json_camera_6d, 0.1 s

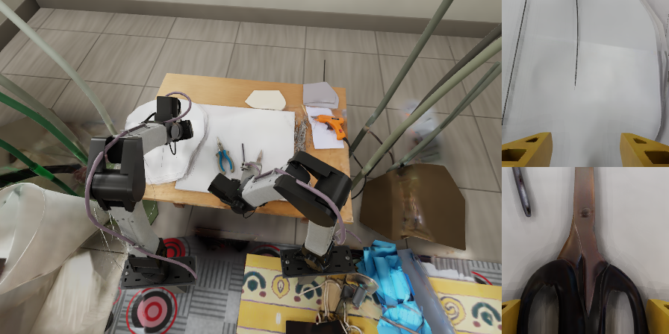R 3 67 965, 17 -19 97, 98 17 -14, 71. L -251 -129 1017, -3 -14 99, 98 -18 0, 40. Camera 878, -1 -52 -85
{"right": {"position": [0.003, 0.067, 0.965], "rotation": [0.141, -0.966, -0.215, 0.975, 0.173, -0.138], "gripper": 0.071}, "left": {"position": [-0.251, -0.129, 1.017], "rotation": [-0.176, -0.974, -0.140, 0.984, -0.178, 0.004], "gripper": 0.040}}

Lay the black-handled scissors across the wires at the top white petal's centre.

{"right": {"position": [0.001, 0.062, 0.958], "rotation": [0.156, -0.961, -0.229, 0.976, 0.186, -0.117], "gripper": 0.031}, "left": {"position": [-0.247, -0.138, 1.007], "rotation": [-0.420, -0.898, -0.133, 0.901, -0.430, 0.059], "gripper": 0.040}}
